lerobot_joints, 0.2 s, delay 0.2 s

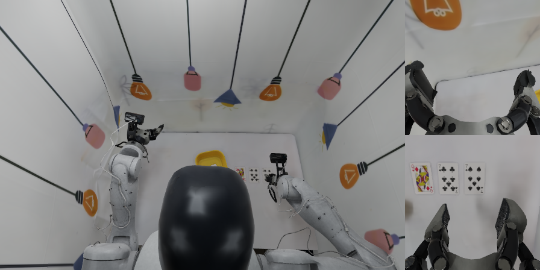R joints -76 -14 62 -119 -16 36 46, 396 -352 125, 50 0 -87, 0 -100 0, 75. L joints 72 -83 -92 -117 76 -6 -54, 557 236 335, 94 -16 -29, -17 -99 -1, 120. Camera 26 -8 1228, 47 1 -88, 3 -100 1
{"right_j1.pos": -76.2, "right_j2.pos": -13.7, "right_j3.pos": 62.0, "right_j4.pos": -119.2, "right_j5.pos": -16.3, "right_j6.pos": 35.8, "right_j7.pos": 46.4, "right_grip.pos": 63, "left_j1.pos": 71.6, "left_j2.pos": -83.2, "left_j3.pos": -91.9, "left_j4.pos": -117.4, "left_j5.pos": 76.2, "left_j6.pos": -6.1, "left_j7.pos": -54.4, "left_grip.pos": 100}

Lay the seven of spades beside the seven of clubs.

{"done": true}
